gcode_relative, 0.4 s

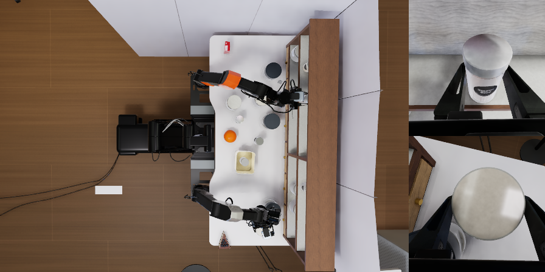R 346 -487 128, 19 -68 -71, -96 -26 0, 76. L 505 197 343, 96 1 -27, 2 -100 1, 42. Camera 10 55 2001, 1 -3 -100, 100 2 1

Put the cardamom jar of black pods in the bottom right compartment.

T1 G91 G1 X6.7 Y-7.5 Z-7.4 A0.2 B-0.6 C-2.7 S63.7
T2 G91 G1 X5.2 Y-0.5 Z-2.7 A0.0 B0.0 C0.0 S27.6
